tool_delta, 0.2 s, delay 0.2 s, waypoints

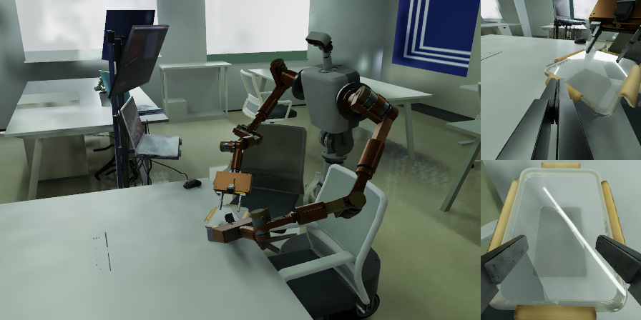R -46 804 1620, -15 75 -65, -97 0 22, 69. L -68 795 1444, -50 31 81, 85 -1 53, 0. Camera 896, 0 34 94, 100 0 0

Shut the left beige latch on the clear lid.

R497500501500495499499 L480501508499499501500
